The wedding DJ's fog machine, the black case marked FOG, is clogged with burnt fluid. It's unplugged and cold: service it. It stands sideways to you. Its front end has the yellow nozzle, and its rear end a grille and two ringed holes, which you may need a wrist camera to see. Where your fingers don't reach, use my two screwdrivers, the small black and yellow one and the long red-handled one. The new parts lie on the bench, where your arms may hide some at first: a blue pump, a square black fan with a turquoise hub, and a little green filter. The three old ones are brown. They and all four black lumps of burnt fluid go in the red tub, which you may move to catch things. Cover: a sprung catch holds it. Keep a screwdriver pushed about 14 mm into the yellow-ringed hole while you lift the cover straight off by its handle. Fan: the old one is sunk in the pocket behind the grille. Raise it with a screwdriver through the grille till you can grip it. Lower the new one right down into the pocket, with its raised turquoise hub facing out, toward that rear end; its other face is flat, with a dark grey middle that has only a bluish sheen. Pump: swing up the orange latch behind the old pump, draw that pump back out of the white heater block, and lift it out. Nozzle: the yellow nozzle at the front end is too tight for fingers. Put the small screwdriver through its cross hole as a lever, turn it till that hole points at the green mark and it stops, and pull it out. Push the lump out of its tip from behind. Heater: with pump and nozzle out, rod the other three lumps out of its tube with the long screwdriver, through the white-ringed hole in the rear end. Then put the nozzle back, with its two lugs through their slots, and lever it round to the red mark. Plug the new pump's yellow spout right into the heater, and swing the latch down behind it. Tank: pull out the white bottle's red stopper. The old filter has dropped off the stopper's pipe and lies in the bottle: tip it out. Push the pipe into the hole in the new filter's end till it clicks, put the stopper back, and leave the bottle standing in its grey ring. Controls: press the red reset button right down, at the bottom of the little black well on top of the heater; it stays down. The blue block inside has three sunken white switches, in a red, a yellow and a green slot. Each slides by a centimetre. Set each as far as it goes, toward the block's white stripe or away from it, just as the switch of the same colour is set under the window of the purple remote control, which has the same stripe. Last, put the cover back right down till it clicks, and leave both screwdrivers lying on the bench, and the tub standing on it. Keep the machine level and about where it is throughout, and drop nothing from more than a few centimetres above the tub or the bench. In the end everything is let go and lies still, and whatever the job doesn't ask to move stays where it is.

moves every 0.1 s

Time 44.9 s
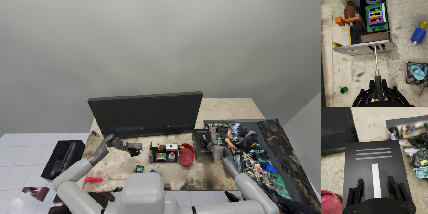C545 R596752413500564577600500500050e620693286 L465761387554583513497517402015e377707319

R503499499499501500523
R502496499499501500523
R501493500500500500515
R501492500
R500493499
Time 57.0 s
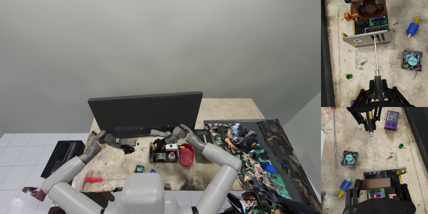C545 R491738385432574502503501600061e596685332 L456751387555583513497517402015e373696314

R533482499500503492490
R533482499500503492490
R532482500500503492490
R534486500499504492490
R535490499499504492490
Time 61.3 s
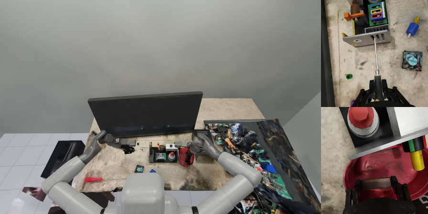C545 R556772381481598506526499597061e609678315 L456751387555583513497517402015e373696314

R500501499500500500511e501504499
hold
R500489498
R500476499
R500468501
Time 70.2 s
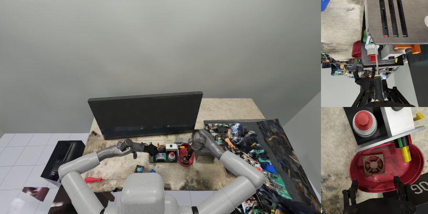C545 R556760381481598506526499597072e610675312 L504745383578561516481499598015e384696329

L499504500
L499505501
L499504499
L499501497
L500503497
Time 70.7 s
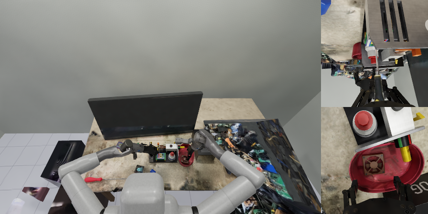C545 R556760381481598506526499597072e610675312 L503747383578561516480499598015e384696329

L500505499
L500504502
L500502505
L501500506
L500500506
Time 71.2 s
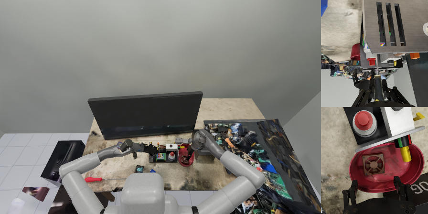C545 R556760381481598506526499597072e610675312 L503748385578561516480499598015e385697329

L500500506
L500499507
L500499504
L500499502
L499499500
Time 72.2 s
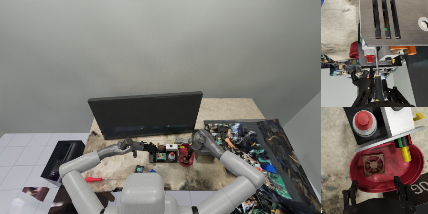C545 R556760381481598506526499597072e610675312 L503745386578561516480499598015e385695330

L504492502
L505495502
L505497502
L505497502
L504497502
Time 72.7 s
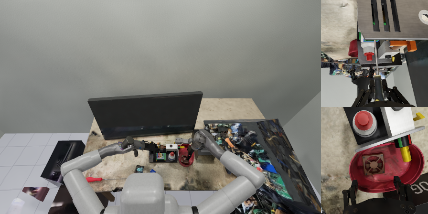C545 R556760381481598506526499597072e610675312 L505744387578561516480499598015e387695331

L504497502
L504497503
L504497503
L504498503
L503498502
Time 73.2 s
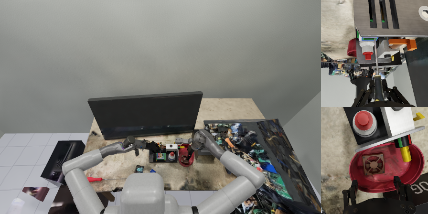C545 R556760381481598506526499597072e610675312 L507744388578561516480499598015e388695333

L502500501
L502501501
L502503500
L501504500
L500503500
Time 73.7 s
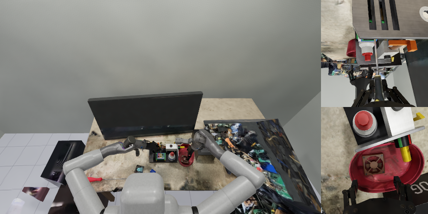C545 R556760381481598506526499597072e610675312 L507745388578561516480499598015e389695333

hold
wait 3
L501503499
L501506499
L500505501
L500502503
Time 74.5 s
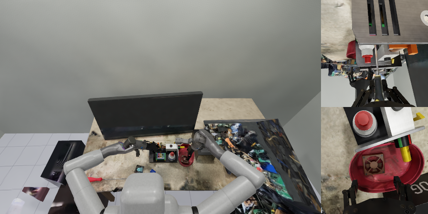C545 R556760381481598506526499597072e610675312 L508746389578561516480499598015e389696333

L500503502
L500506500
L500505497
L500501495
L500499493
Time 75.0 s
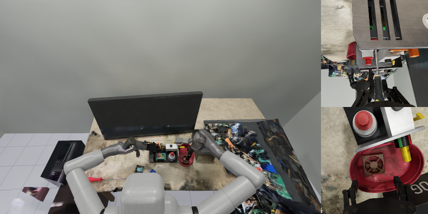C545 R556760381481598506526499597072e610675312 L508748388578561516480499598015e389696333

L499500493
L499500492
L499500492
L500500495
L500500497
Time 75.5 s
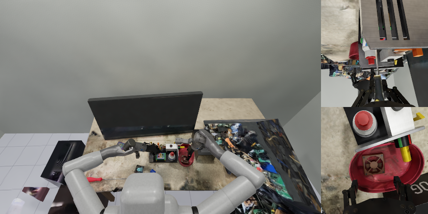C545 R556760381481598506526499597072e610675312 L508748386578560517480498598015e388696332

L500499500
L500499502
L500494501
L500489500
L501487501
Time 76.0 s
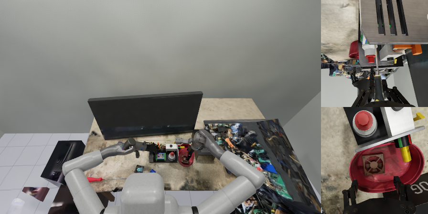C545 R556760381481598506526499597072e610675312 L508746386578561516480499598015e388695333

L503486501
L505488503
L508488504
L509489504
L509489504
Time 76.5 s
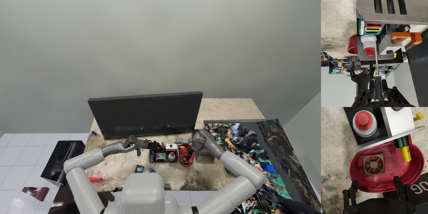C545 R556760381481598506526499597072e610675312 L511741387578561516481499598015e391693334

L508490505
L508490505
L508489505
L509489505
L509489505
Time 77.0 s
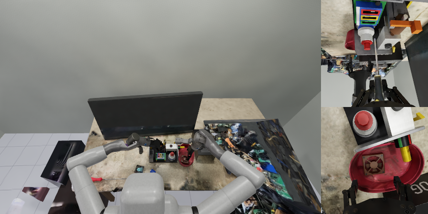C545 R556760381481598506526499597072e610675312 L515737389578561516481499598015e394691337

L509489505
L508489505
L508489505
L505493503
L502496501
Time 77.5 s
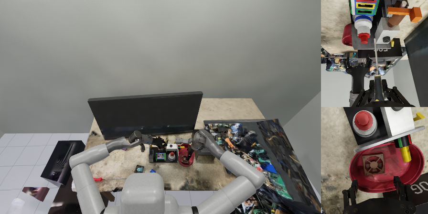C545 R556760381481598506526499597072e610675312 L518734391578561516481499598015e397690339

L500498500
L500498500
L500498500
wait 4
L504500504501500501490
L507500507
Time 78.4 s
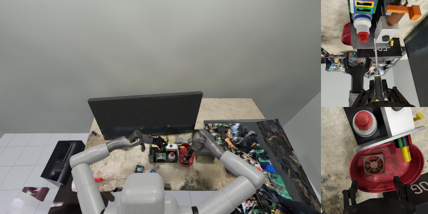C545 R556760381481598506526499597072e610675312 L518733392578561516480499598015e398690339

L509500509
L508502509
L508502508
L508502507501500500490
L506502505
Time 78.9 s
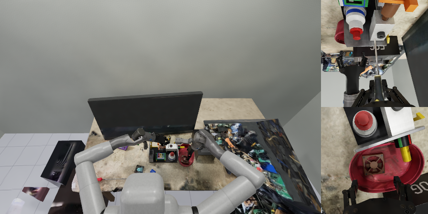C545 R556760381481598506526499597072e610675312 L523733396578561517480497598015e403689342

L505502504
L505503505
L506503505
L505503505
L505503504501500500490
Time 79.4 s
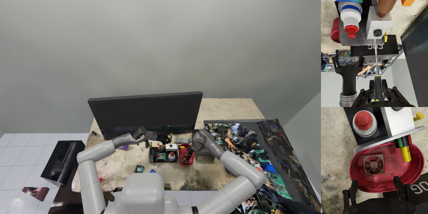C545 R556760381481598506526499597072e610675312 L525733398577561518480497598015e406689344

L504503503
L504503503
L502503503
L502503502
L503503502
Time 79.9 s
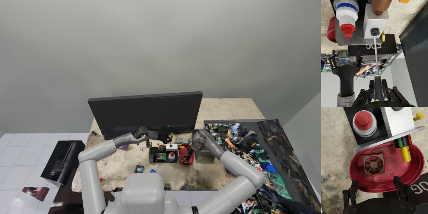C545 R556760381481598506526499597072e610675312 L527733400578560519479496598015e407689344

L504503502
L503503502
L503504502
L502503501
L501505500
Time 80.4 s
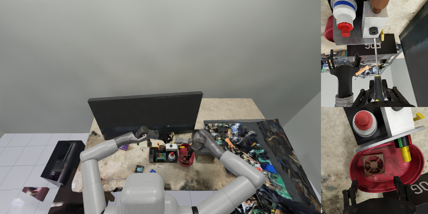C545 R556760381481598506526499597072e610675312 L528733401578560519480496598015e409689345

L501506500
L501507500
L501507500
L500507500
L500505500
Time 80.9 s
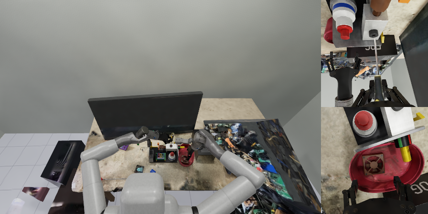C545 R556760381481598506526499597072e610675312 L529735402578560519480496598015e410690345

L500503500
L500502499
L501503499
L501503499
L500502499
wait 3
L499501501
L499502502498500499490
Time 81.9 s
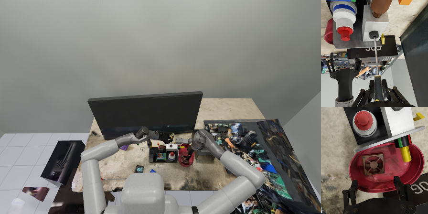C545 R556760381481598506526499597072e610675312 L529736402578560518480496598015e410690345

L499504502
L500504501
L501504499
L500504500
L500505500
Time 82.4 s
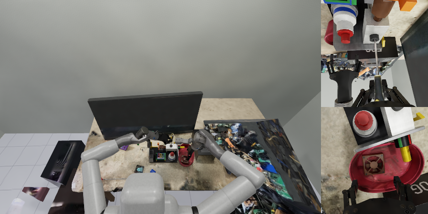C545 R556760381481598506526499597072e610675312 L528738402578560517480498598015e410691345

L500505500
L500505501
L500505500
L500505500
L500505500
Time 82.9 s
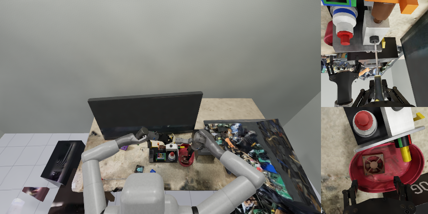C545 R556760381481598506526499597072e610675312 L529739402578560517480498598015e410692346

L499505500
L499504500
L499504500
L499504500
L499505500
L499504500
L499504500
L499504500
L499504500
L499504500
L499504500
L499504500
L498506500
L497507500
L497507500
L497507500
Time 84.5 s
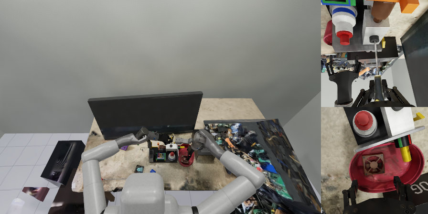C545 R556760381481598506526499597072e610675312 L529739402579559517480498598015e410692346

L497507500
L497507500
L497507500
L497507500
L497507500
L497507500
L497507500
L497507500
L497507500
L497507500
L497507500
L497502500
L497498500
L497495500
L499491500
L500487500
L501485500
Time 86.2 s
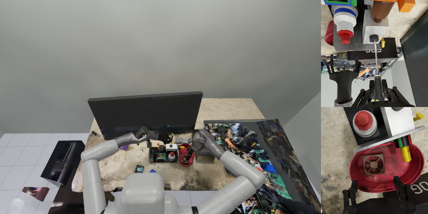C545 R556760381481598506526499597072e610675312 L528737402577561517480498598015e410690345

L501488500
L501491500
L501494500
L501494500
L501494500
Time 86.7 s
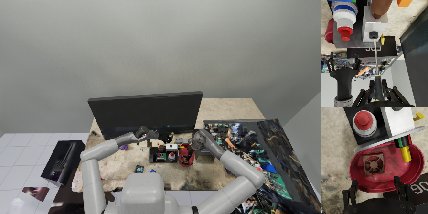C545 R556760381481598506526499597072e610675312 L528735402578561517480498598015e410689345

L501496500
L501498500
hold
hold
L501498500e500501500
L501496499e500503500
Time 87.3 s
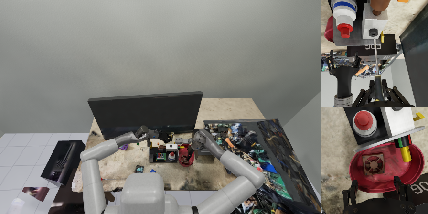C545 R556760381481598506526499597072e610675312 L528734402578560517480498598015e410689345

L501497500500500499490e500504500
Le500503500
hold
hold
hold
hold
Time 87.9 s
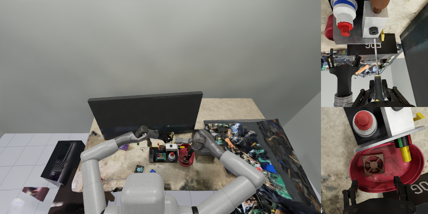C545 R556760381481598506526499597072e610676311 L529733402578560517480498598015e410690345

R493488505503501507462
R485476510505502515462
R483469513507503518474
R485469515507504517493
R484470514507503517500
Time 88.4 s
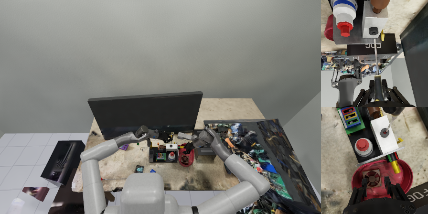C545 R549749385460590514529498596035e613678306 L528733402579559517480498598015e409690345

R484471514507503518500
R485471514507503518500
R486471514506503517500
R485471514506503517500
R485471514507503518500
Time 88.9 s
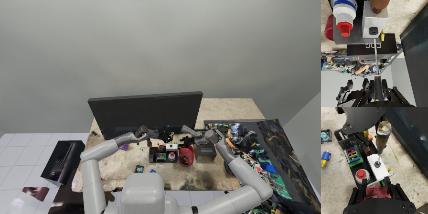C545 R539732393432568527535498594035e616682302 L528733402579559517480498598015e409690345

R486471513507503518500
R486471513506503517500
R485471514506503517500
R485472514506503518500
R493485508503502510500
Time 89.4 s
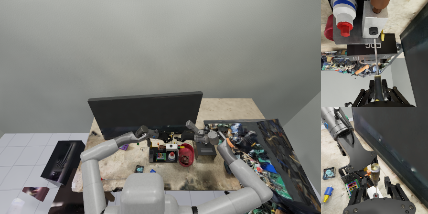C545 R531717399416541536539499592035e617685300 L528733402579559517480498598015e409690345

R500498502
hold
hold
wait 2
R497501502
R493503504
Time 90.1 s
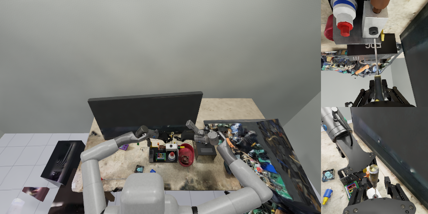C545 R531717400416540537540499592035e617685301 L528733402579559517480498598015e409690345

R490504504
R491504504
R491504504
R491505504
R491505504
